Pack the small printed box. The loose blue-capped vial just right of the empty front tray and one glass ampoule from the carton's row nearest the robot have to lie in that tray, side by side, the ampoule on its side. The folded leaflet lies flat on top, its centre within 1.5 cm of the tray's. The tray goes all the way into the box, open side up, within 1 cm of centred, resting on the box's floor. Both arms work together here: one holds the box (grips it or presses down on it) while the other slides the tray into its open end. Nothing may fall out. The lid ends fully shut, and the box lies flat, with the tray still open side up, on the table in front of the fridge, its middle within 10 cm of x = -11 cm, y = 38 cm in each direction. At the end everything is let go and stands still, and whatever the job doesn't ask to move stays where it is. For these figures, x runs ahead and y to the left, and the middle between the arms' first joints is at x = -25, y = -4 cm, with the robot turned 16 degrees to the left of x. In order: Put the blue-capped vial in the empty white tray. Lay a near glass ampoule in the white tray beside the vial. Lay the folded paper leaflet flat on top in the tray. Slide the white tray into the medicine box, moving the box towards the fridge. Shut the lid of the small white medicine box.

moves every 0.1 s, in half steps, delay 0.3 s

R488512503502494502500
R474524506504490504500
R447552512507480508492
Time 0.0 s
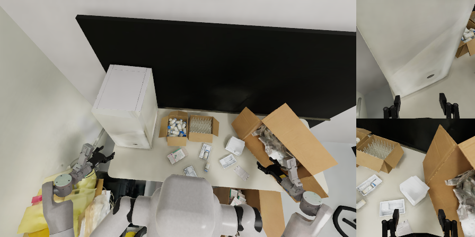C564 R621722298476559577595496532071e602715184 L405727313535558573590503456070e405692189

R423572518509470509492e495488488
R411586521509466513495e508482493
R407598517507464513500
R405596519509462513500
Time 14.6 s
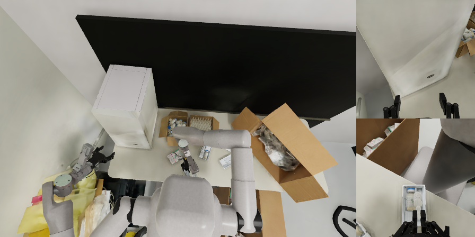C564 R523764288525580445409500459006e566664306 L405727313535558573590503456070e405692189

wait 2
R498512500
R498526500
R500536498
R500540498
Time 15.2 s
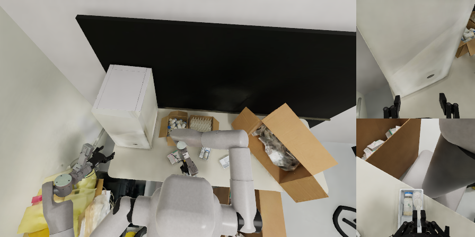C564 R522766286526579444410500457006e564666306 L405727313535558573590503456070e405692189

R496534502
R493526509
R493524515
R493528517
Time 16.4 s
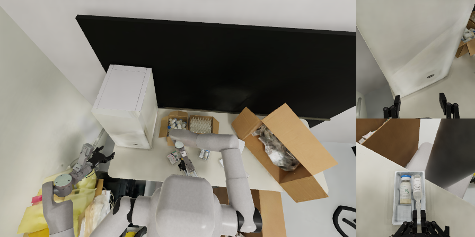C564 R519782292526579444409500458006e560682307 L405727313535558573590503456070e405692189

hold
R500502500500500500495
R500502500500500500495
R500500500500500500495
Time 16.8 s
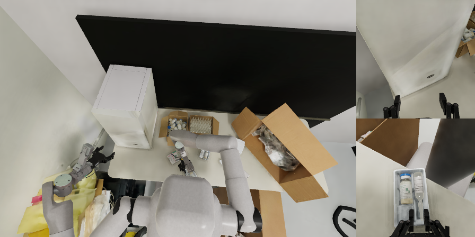C564 R519785292526579444409500458018e559685307 L405727313535558573590503456070e405692189

R500500502500500500495
R500500500500500500495
hold
hold
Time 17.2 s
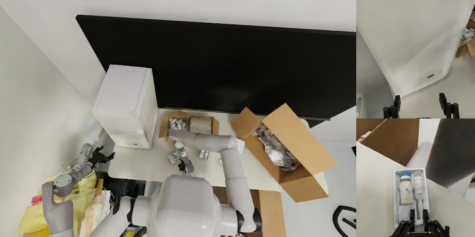C564 R519785292526579444409500458014e559685307 L405727313535558573590503456070e405692189

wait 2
R500484500
R500468500
R527462506506518496500
R551464506511536489500
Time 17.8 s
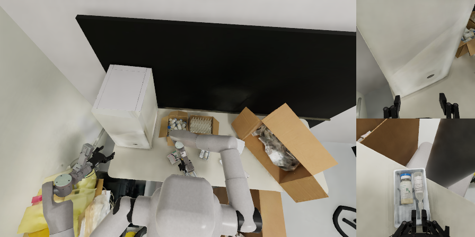C564 R519785292525578443409500459010e560684307 L405727313535558573590503456070e405692189

R591480507517562483512
R615494503520582478512
R631498502522588476517
R627498502522586478510e677476430
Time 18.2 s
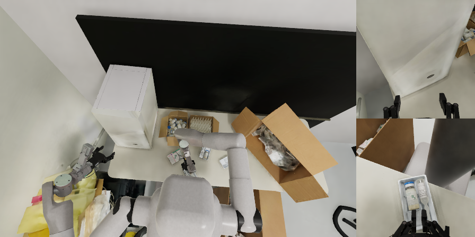C564 R528779291516581443402508484013e574675305 L405727313535558573590503456070e405692189

R624498500520586478514e681498404
R620498493519590480510
R620500495521590480514
R620498499522590478510e630522341
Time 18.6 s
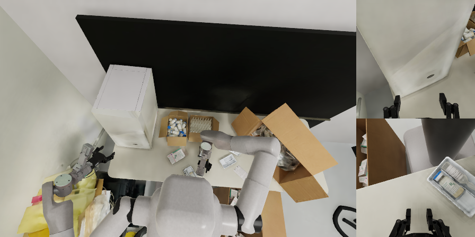C564 R550780292500588452411522540030e601668296 L405727313535558573590503456070e405692189

R620498499522588478514e615544325
R614502491521592484510
R616504491521590482514
R618502497521588480509
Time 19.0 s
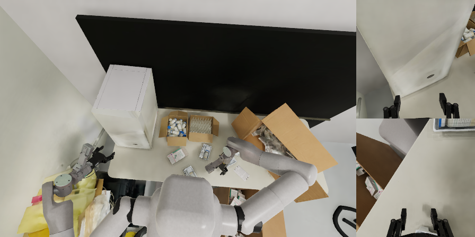C564 R579781293491596474465521591048e629670266 L405727313535558573590503456070e405692189

R602502498519578482513e512532375
R588502497517566485509e502524404
R561504487509544489506
R537506485504528494500
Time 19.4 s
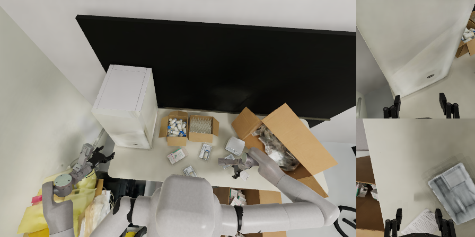C564 R600781292494599492521509597062e638675240 L405727313535558573590503456070e405692189

R514502497502512498500
R504500500
hold
hold
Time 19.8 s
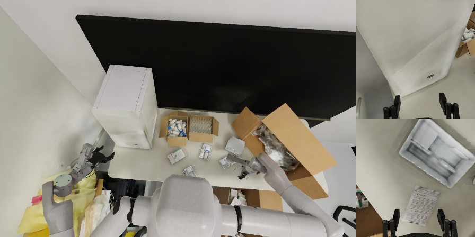C564 R611782291500600500548500588069e638678228 L405727313535558573590503456070e405692189

R506508498500510502500
R510516497500520502500
R522534494500538498500
R527546492500552498500
R521540490498530498500
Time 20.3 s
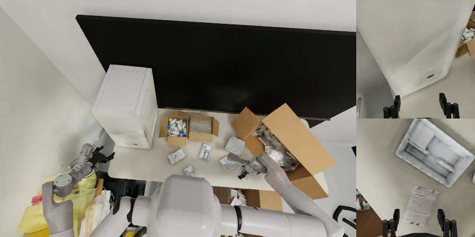C564 R612783291499600500555500584069e638678228 L405727313535558573590503456070e405692189

R512528495498506498500
R500516500
R500510498
R500506498500500500479
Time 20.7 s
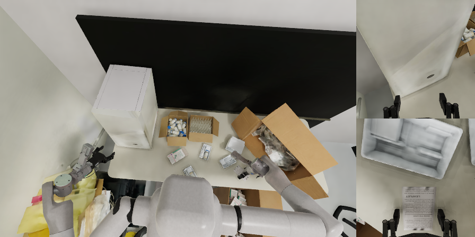C564 R615790291500600501572500569069e638678231 L405727313535558573590503456070e405692189

R502504500500500500479
R500504498498500500485
R500500498498500500492
R500500498500500500492
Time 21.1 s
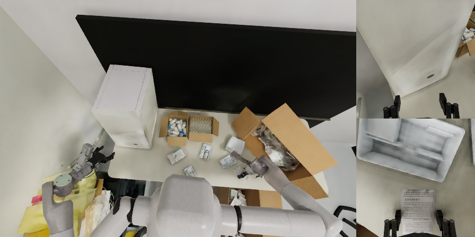C564 R615791291500600501572499569056e639678232 L405727313535558573590503456070e405692189

R500500498500500502492
hold
hold
hold
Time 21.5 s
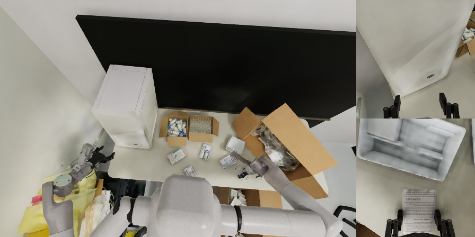C564 R615791291500600500572500569056e639678232 L405727313535558573590503456070e405692189

hold
R498482498
R498464498
R490444507502490500490
R483432507502480500490
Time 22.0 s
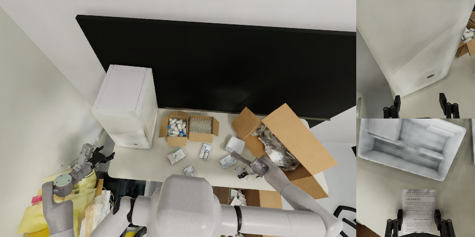C564 R615790290499600499572501569056e638678230 L405727313535558573590503456070e405692189

R454452506504450500490
R434476503504424500490
R415494495498410502490
R415498495498406502490
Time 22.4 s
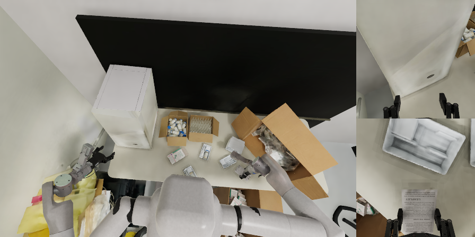C564 R612780291501600501557499582056e638678227 L405727313535558573590503456070e405692189

R413500495498404500490
R413500495498404500490
R411500493498402500490
R413500495500404500490e495522563
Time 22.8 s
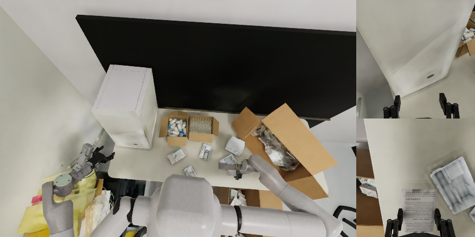C564 R597779290500600501501499600056e638678232 L405727313535558573590503456070e405692189

R413498495500404500490e491532563
R408508481494404502490
R408506483496402502490
R413500495500402502490
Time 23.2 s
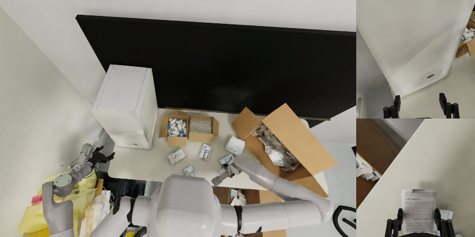C564 R579778290501600502429499571056e637680248 L405727313535558573590503456070e405692189

R413498495500404500490
R412496499500404500490
R422498500500414500490
R432498503502426502490
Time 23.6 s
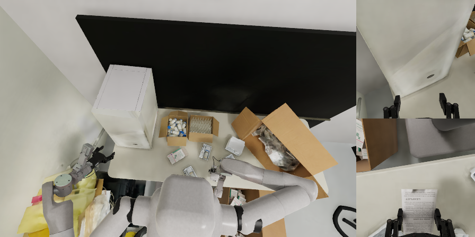C564 R564779288500600499401500516056e633683262 L405727313535558573590503456070e405692189

R452498502502450502490
R468498502500470500490
R484500501500486500490
R492500503
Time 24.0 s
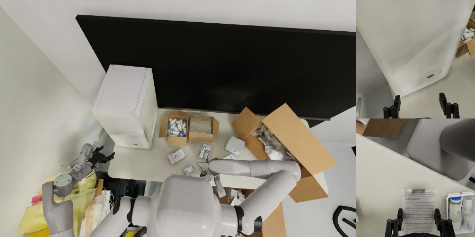C564 R550778287500600499408500460056e624685278 L405727313535558573590503456070e405692189

hold
hold
hold
hold
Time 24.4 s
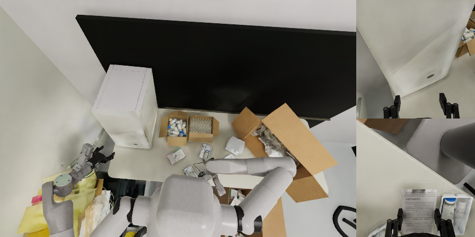C564 R547778288500600500413500451056e620685282 L405727313535558573590503456070e405692189

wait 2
R484502501
R470504500
R442510499
R417514496e415508571
R407516493e401506574
R414516499
R450518500
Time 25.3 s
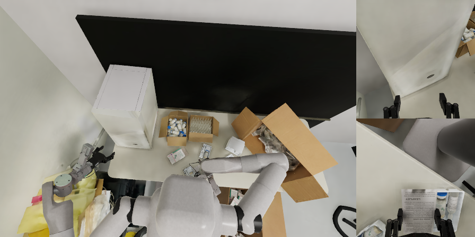C564 R536780287500600499412499453056e611687290 L405727313535558573590503456070e405692189

R480522496
R498518496e477476514
R500512496e477464516
R505502510504498498515
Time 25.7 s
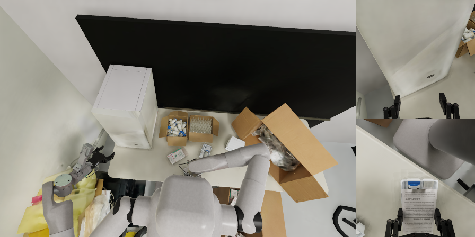C564 R525783287500600500413500451056e598689299 L405727313535558573590503456070e405692189

R502500506502500500514
R502500502500500500511
Re494486504
Re494486504
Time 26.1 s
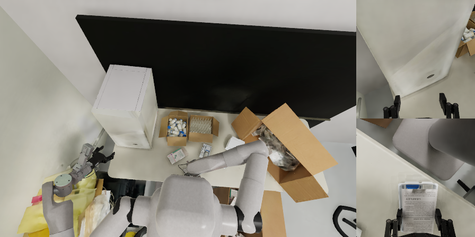C564 R525785287500600500413500451062e595685301 L405727313535558573590503456070e405692189

hold
hold
hold
R500494500 L512512499500502500500
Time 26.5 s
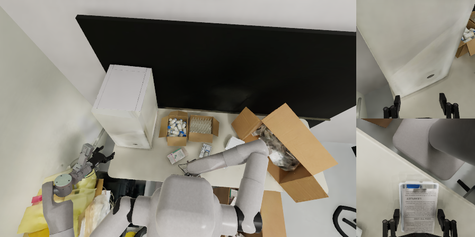C564 R525785287500600500413500451069e595684301 L405727313535558573590503456070e405692189

R500486500498500498500 L524524498502504498500
R496488506487500493500 L554554496504508496500e522550494
R491494515479500488500e457472517 L574578496504510496500e529566492
R488498527477502486500e442470523 L596586498507514491500
R488498529475500484500 L600594496507514491500
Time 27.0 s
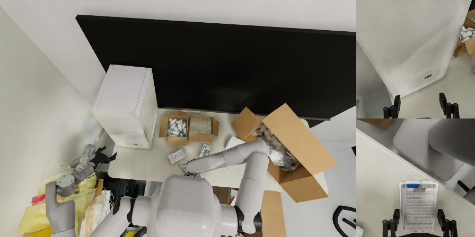C564 R525784286502600496413500451069e593683301 L408731312536558573589503454070e406693189

R488500527475500484500 L602600492505514490500e520540498
R488502525475500484500 L604598492503514490500e515544507
R488504521473500484500 L604590496503514490500
R488504521473500484500e417498511 L606586494501516492500
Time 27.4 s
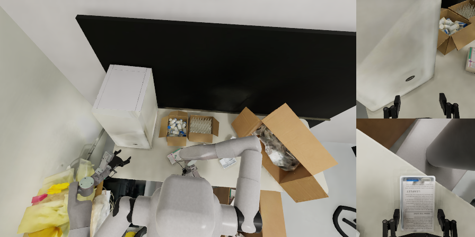C564 R524783289512596477413499451069e583680305 L426750311545554572584503446070e410703188

R489504519479500488500e422494506 L610572495498520494500
R492502521487498489500 L616560499496522494500
R497502512493498492500 L623542502494524498500
R496504504 L627530502490526501500
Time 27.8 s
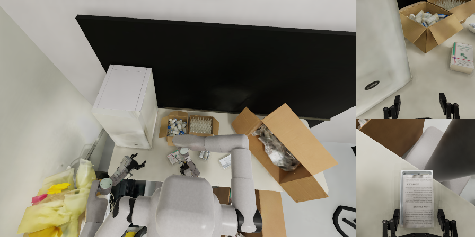C564 R521783293523587456412498452069e570681307 L449770310556550566576500436070e409712193

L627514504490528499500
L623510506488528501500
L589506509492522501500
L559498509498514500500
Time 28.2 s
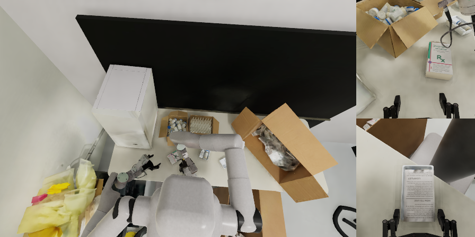C564 R521783294526585454413500451069e564681307 L474778310566555551564494424070e405721205

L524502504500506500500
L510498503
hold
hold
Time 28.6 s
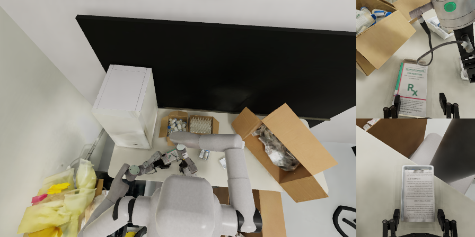C564 R521783294526585454413500451069e564681307 L487779311571557542556491418070e403728215

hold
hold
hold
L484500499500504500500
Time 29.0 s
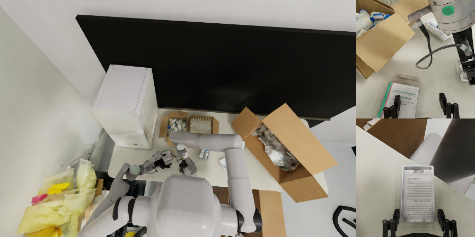C564 R521783294526585453413500451069e564681307 L487779311571557541555491417070e403728216

L470500500500506500500
L442502507500510502500
L426502508500514502500
L415504511500514504500
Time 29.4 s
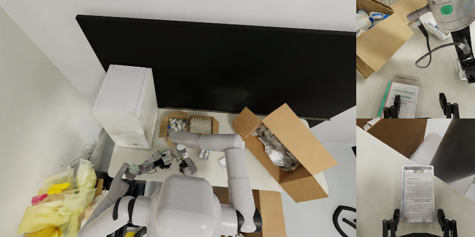C564 R521783294526585453413500451069e564681307 L486779311572556540554491416070e402727216

L415504511500514502500
L433502509500510502500
L450502508500506502500
L476500504
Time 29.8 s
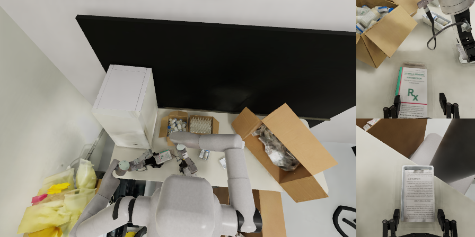C564 R521783294526585453413500451069e564681307 L470779312577556531543490410070e396721220

L490502503
hold
hold
R505504492 L508502503
